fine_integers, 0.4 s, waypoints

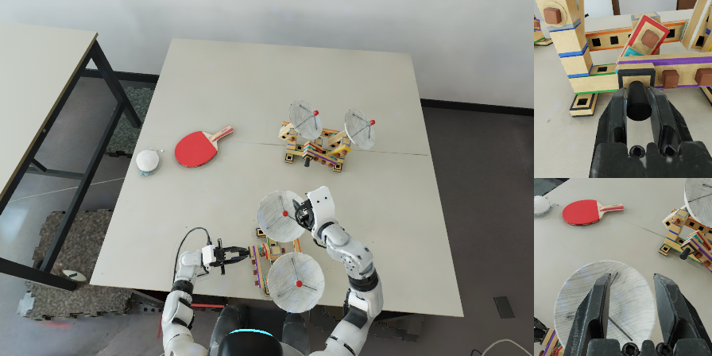R 402 -91 311, 80 46 -39, 50 -87 -1, 35. L 309 65 74, 23 -97 -3, -97 -23 -7, 18. Camera 65 -12 1050, 47 2 -88, 6 -100 1
40168,-9064,31056,-23230,-6149,-15353,3514,30905,6505,7405,13753,-11690,14105,1788

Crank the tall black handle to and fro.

40183,-9132,31045,-23224,-6171,-15326,3640,31435,6835,10680,12533,-13753,16143,0
